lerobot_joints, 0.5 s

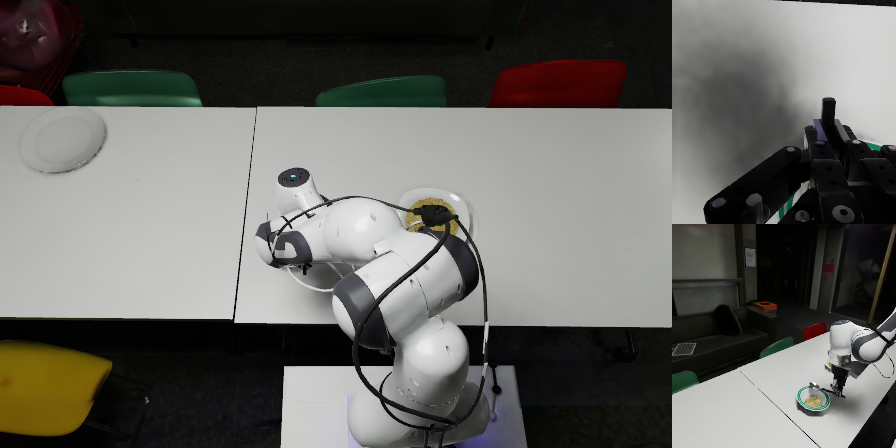R joints 5 11 23 -136 0 138 26, 403 233 114, -17 -1 -99, -5 100 0, 9. Camera -121 142 1363, 46 1 -89, 0 -100 -1
{"j1.pos": 5.0, "j2.pos": 11.4, "j3.pos": 23.1, "j4.pos": -135.8, "j5.pos": -0.3, "j6.pos": 137.6, "j7.pos": 25.8, "grip.pos": 11}

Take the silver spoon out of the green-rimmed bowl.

{"j1.pos": 2.2, "j2.pos": 9.9, "j3.pos": 14.2, "j4.pos": -153.4, "j5.pos": -13.7, "j6.pos": 165.7, "j7.pos": 29.4, "grip.pos": 0}
